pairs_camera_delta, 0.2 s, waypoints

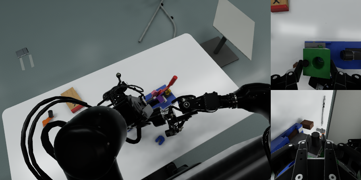R -31 159 769, -90 36 26, -35 -21 -91, 29. L -59 106 753, -16 20 97, 84 -48 24, 60. Camera 847, 0 -45 -89

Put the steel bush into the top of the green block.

R: position x=+2 y=+0 z=+0 rotation rx=+0.0 ry=-0.1 rz=-0.1 grip=+1 | L: position x=+0 y=+0 z=+0 grip=+1
